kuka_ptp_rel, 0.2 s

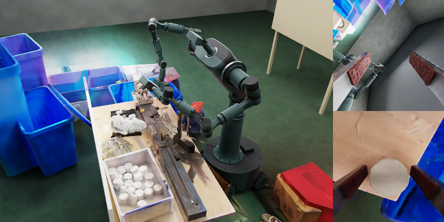R joints 51 69 84 114 -22 -22 -20, 286 -384 22, 16 5 -99, 33 -94 0, 66. L joints -19 86 -20 -73 -147 15 -53, 494 -94 384, 21 -97 14, 64 24 73, 61. Camera 928 1533 1268, -29 -77 -56, -94 35 0

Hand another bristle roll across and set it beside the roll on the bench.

R: PTP_REL {A1 3.96, A2 -6.55, A3 -0.45, A4 4.05, A5 -7.12, A6 -3.64, A7 -0.98}
R: GRIP(65.8)
L: GRIP(60.0)
